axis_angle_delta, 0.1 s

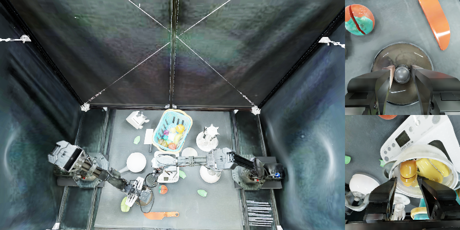R 10 -1 84, 5 -29 -96, 64 74 -19, 38. L -139 147 29, -19 -44 -88, -92 39 1, 24. Camera -211 11 1255, 43 -2 -90, 1 -100 2

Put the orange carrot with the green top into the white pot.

right position: 0.0 0.5 2.5; rotation: 0.94 0.30 -0.15 0.8; gripper: 4.2
left position: 0.0 0.0 0.0; gripper: 1.4
